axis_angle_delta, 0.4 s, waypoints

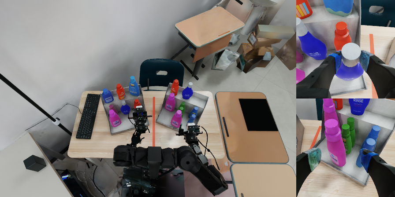R 262 -211 273, 93 8 -35, 9 -100 0, 60. L 385 108 218, 89 12 -45, 13 -99 -1, 29. Camera -180 11 1345, 51 3 -86, 3 -100 -2

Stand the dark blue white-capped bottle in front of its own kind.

right rotation: -0.47 0.87 -0.12 0.1; gripper: 6.1
left position: 0.4 5.7 0.7; rotation: -0.08 -0.35 0.93 2.4; gripper: 0.0
